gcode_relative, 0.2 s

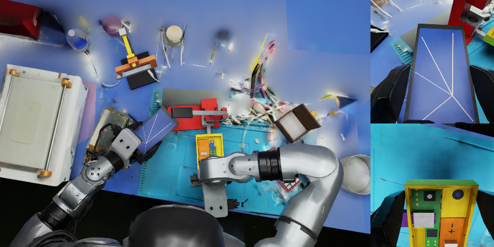R 131 -63 61, -16 -7 -98, -9 99 -5, 68. L 238 97 77, 61 -62 -49, -69 -72 4, 63. Camera 159 8 873, 14 0 -99, 4 -100 1

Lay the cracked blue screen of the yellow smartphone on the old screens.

T1 G91 G1 X0.5 Y0.6 Z0.8 A0.1 B-0.2 C-3.3 S51.9
T2 G91 G1 X1.5 Y10.8 Z3.5 A0.1 B0.4 C3.4 S46.7
